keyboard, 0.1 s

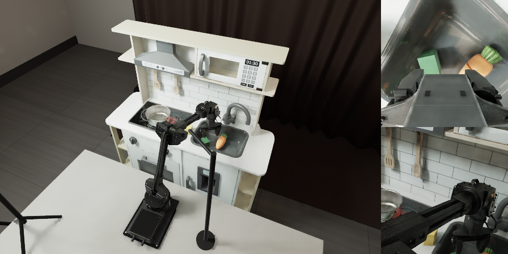R 90 803 812, 0 100 0, 98 0 21, 49. Camera 818, 0 68 73, 100 0 0

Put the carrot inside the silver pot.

> d6 w1 e4
